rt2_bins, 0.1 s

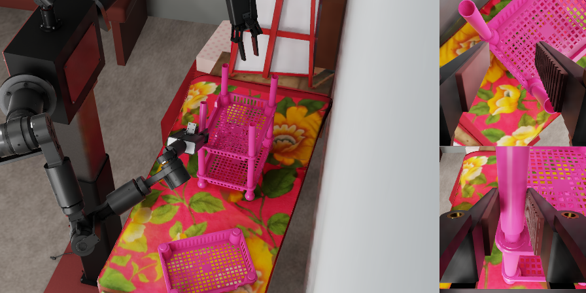R 394 47 303, 5 84 -53, 100 -4 2, 22. L 501 290 474, 25 -24 -94, -71 -70 0, 43. Camera 875 -1471 1961, -18 65 -74, 96 26 0

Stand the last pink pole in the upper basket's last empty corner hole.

0 128 125 127 143 127 128 254 128 128 128 128 128 128 129
